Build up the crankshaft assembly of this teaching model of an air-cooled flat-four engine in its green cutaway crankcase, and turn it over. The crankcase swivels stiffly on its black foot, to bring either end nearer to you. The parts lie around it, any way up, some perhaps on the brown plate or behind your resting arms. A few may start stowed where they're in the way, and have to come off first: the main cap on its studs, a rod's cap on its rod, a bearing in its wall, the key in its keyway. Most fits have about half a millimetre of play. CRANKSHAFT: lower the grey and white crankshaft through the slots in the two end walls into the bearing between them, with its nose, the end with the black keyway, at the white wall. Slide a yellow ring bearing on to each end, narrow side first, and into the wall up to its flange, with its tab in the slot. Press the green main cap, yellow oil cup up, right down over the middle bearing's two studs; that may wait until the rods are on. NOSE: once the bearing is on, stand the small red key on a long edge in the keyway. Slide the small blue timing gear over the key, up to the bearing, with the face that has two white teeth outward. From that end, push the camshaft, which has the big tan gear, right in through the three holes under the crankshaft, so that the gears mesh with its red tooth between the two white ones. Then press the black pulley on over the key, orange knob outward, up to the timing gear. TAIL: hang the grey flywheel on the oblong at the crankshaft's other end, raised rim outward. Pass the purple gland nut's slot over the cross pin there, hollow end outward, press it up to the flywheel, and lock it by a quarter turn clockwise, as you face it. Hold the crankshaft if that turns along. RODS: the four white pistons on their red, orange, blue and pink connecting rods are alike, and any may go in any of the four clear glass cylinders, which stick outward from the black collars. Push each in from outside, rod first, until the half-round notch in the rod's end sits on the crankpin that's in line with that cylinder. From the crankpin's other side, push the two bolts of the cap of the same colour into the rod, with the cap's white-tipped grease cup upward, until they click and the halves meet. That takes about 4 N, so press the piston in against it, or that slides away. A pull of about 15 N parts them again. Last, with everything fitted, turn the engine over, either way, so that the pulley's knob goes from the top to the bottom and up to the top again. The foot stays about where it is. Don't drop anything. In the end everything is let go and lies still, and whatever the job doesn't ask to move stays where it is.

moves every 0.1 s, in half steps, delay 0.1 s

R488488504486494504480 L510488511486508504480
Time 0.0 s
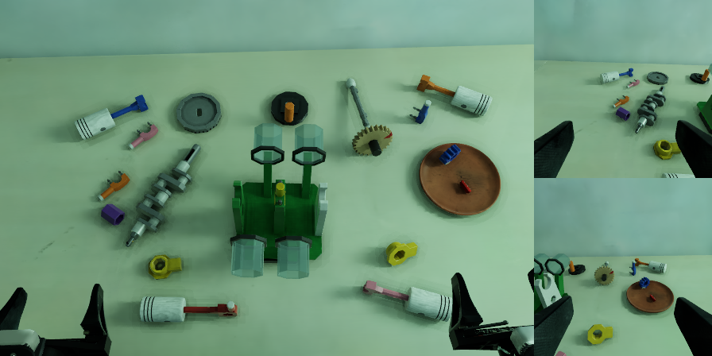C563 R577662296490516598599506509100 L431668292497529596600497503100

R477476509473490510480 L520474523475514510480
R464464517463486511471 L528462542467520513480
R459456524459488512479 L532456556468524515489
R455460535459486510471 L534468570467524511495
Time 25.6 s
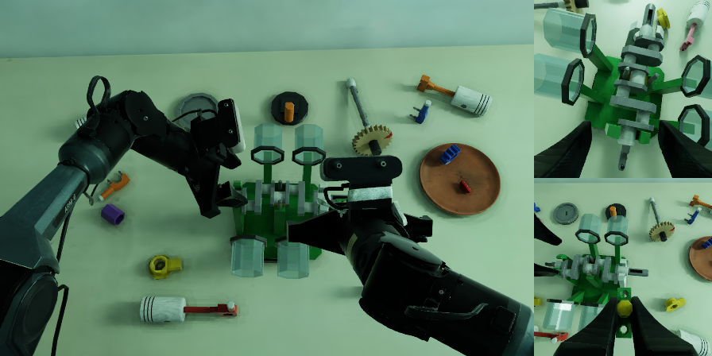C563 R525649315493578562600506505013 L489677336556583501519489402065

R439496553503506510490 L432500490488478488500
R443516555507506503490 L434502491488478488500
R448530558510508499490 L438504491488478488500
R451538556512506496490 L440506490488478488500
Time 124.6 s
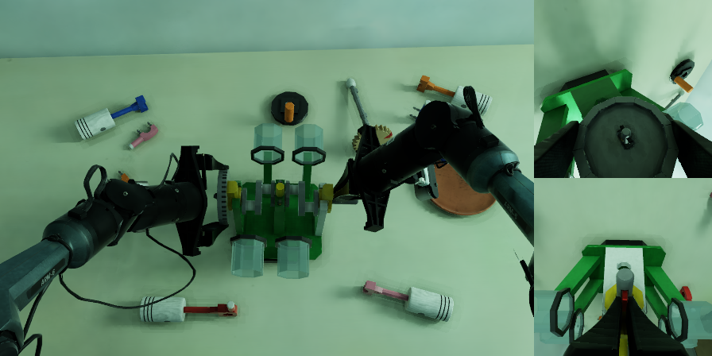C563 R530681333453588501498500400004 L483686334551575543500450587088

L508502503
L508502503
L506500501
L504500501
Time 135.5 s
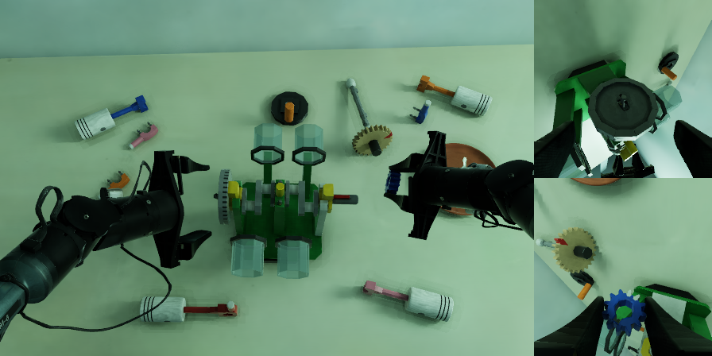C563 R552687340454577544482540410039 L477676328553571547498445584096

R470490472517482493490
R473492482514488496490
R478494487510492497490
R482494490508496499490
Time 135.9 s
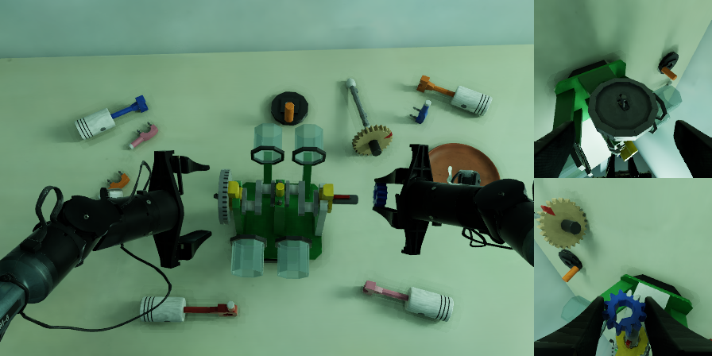C563 R546686335452576544494547412039 L477676328553571547498445584096

R485494492508496499490
R487494494508496499490
R487494494508496497490
R487494494508498497490
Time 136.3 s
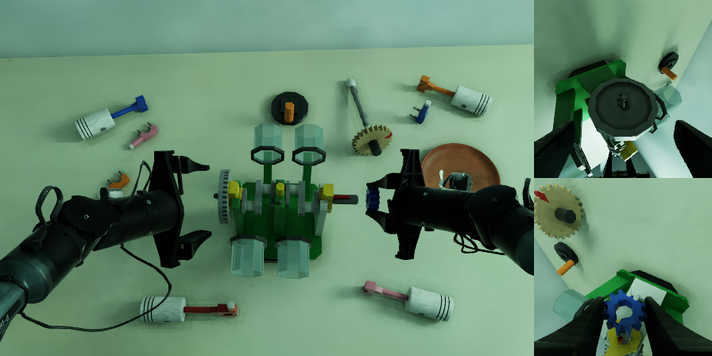C563 R544687334451575544497549413039 L477676328553571547498445584096

R491494495506500499490
R498494498
R500492500
R502492500
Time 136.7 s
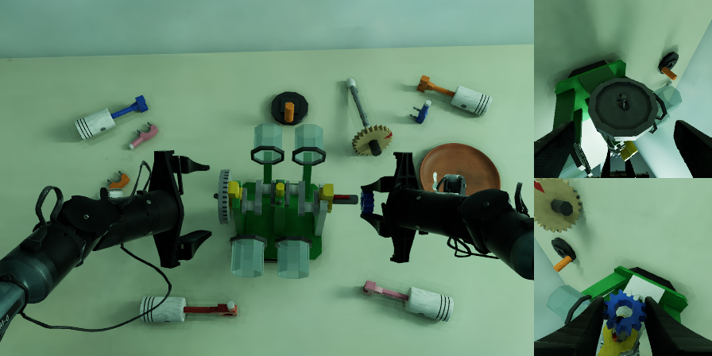C563 R542687333451575545498550414039 L477676328553571547498445584096

R502492500
R502492500
R502494500
R502496500
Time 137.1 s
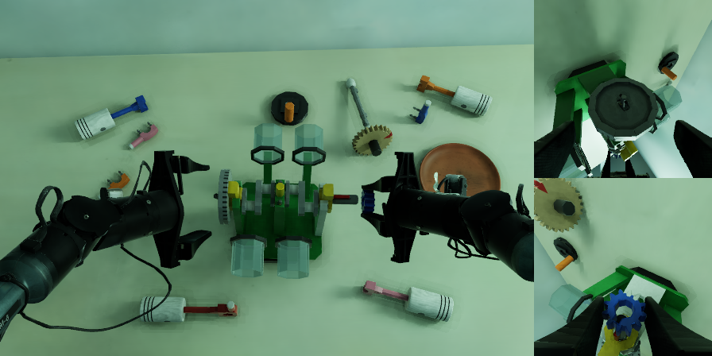C563 R542687333451575546498551414039 L477676328553571547498445584096

hold
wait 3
R494498501
R488496502502500500490
R490496503
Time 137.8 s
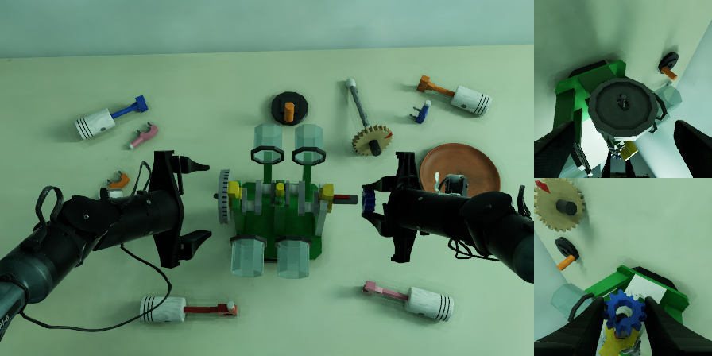C563 R542686333452574546498552415039 L477676328553571547498445584096

R492496503
R497496505
R499498504
R499496504
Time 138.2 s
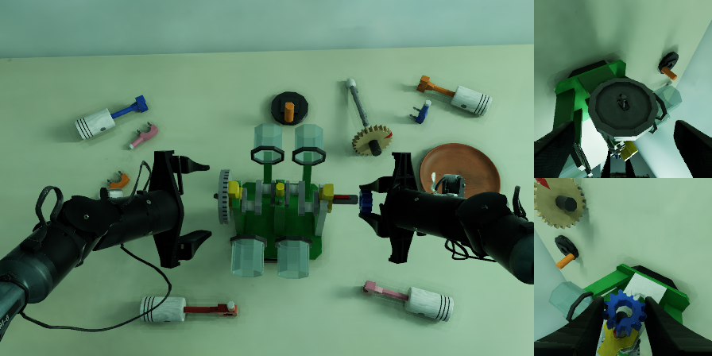C563 R541686333452574547499552415039 L477676328553571547498445584096

R499496504
R499498504
R498498502
hold
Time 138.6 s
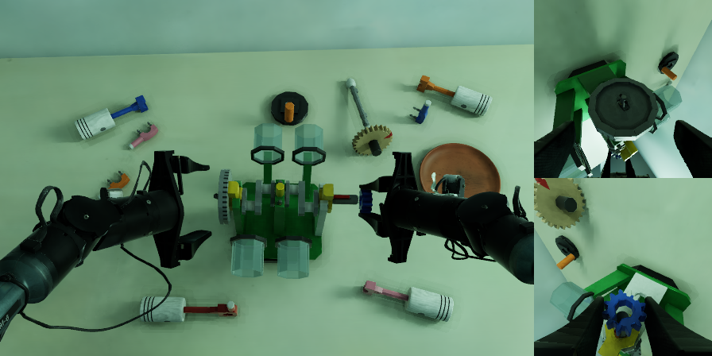C563 R541686333452574547498552415039 L477676328553571547498445584096

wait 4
R498500500
R494498501
R492498501
R492500501
R494502499
R494504499
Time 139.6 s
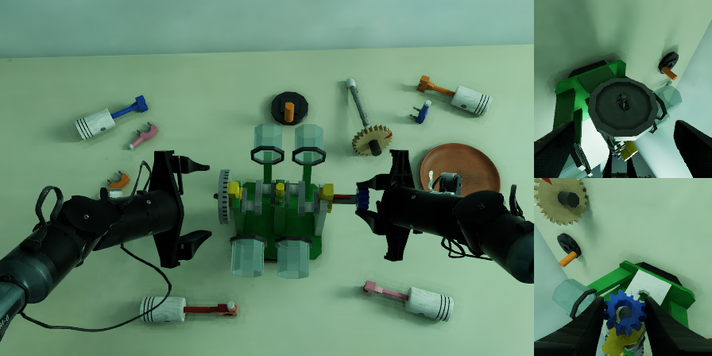C563 R539685333452573547497553415039 L477676328553571547498445584096

R488504498
R484504498
R482502499
R482502501
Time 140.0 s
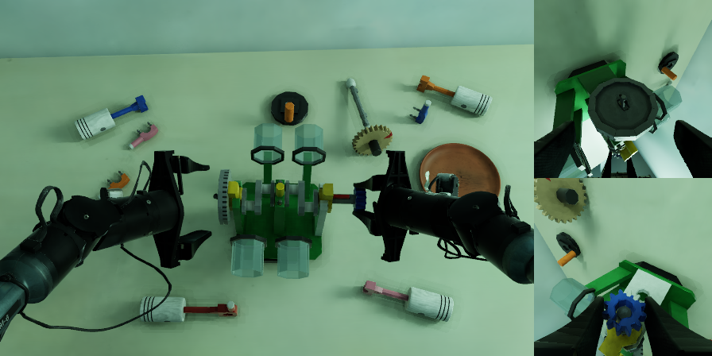C563 R538686333452574548497553415039 L477676328553571547498445584096

R480500501
R480500501
R482502501
R482502501
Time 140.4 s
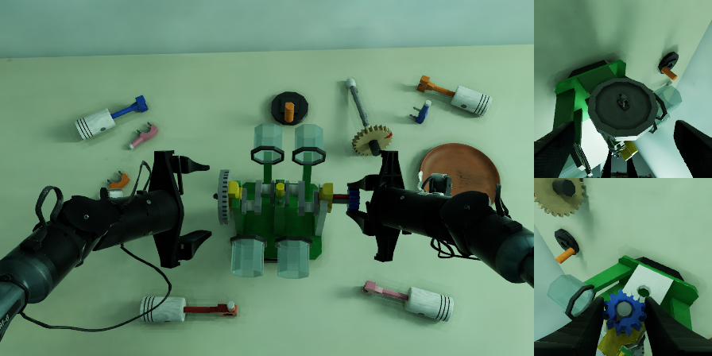C563 R536685333452574547497553415039 L477676328553571547498445584096

R484502500
R484502502
R484502502
R486502502
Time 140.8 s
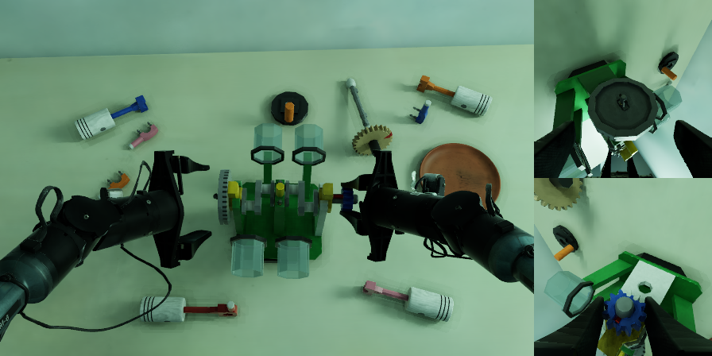C563 R533685333452574547497552415039 L477676328553571547498445584096

R486502500
R484502500
R486502502
R484502502
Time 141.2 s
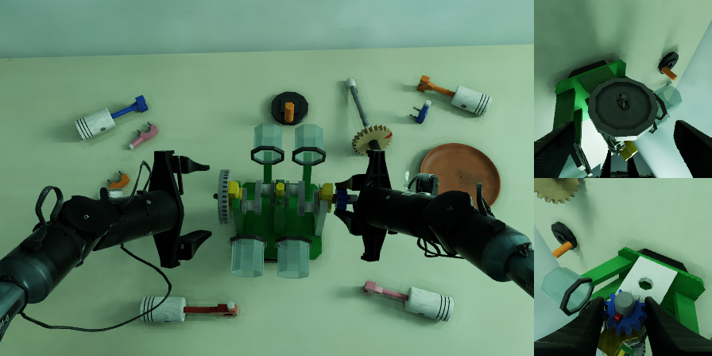C563 R531685333452574547497552415039 L477676328553571547498445584096

R484502502
R486502502
R492502501
R496502501
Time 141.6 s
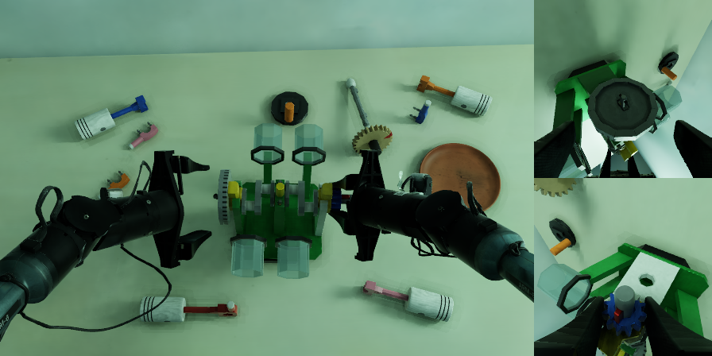C563 R529686333452574547497552415039 L477676328553571547498445584096

R496500501
R496500501
R496502501
R496500501
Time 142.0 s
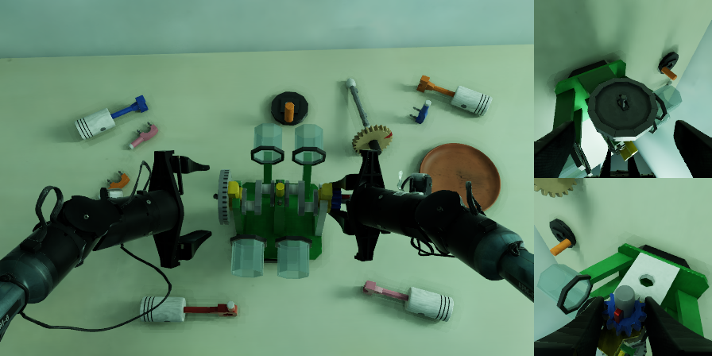C563 R529686333452574547497552415039 L477676328553571547498445584096

R496500501
R496500501
R498500500
R502498502
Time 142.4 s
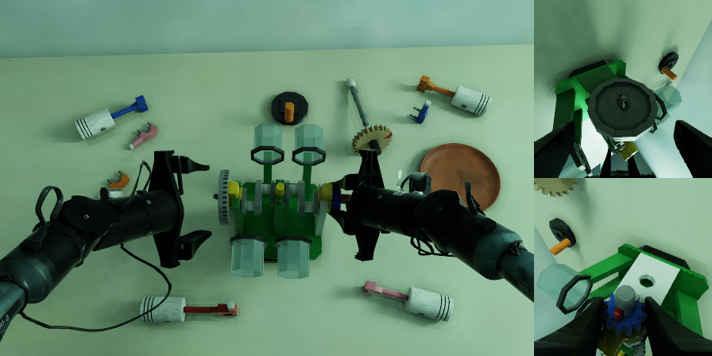C563 R529686333452574547498553415039 L477676328553571547498445584096

R502498502500500500514
R502498502500500500509
R502498502500500500506
R505504495
R505504495
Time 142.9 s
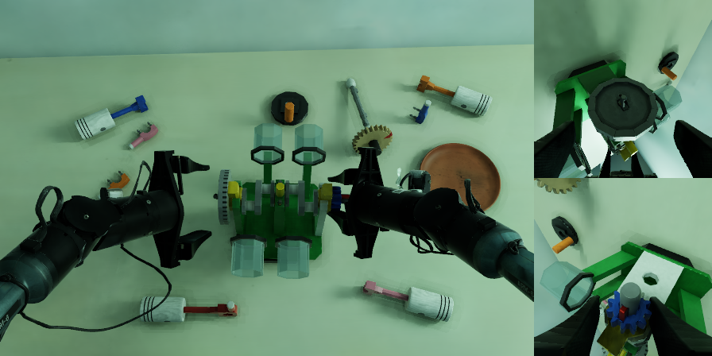C563 R528685334452574548498553415048 L477676328553571547498445584096

R506504497
R512492488
R518478481
R530462471500498498500
